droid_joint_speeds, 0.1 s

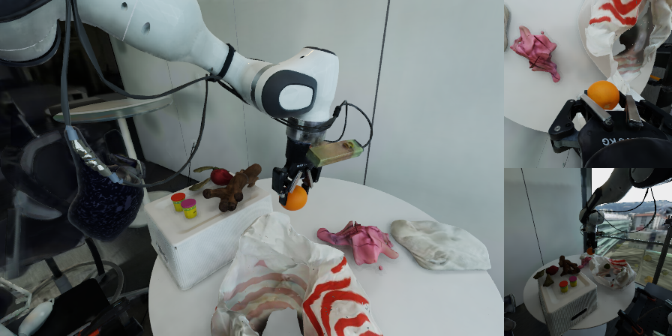R joints 20 29 -31 -99 23 117 -100, 629 -50 254, -9 12 -99, -98 19 11, 68. Camera 194 -377 605, 61 67 -43, 71 -70 -8

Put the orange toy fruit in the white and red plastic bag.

[0.10, -0.31, -0.17, -0.48, -0.18, 0.33, 0.28, 0.68]
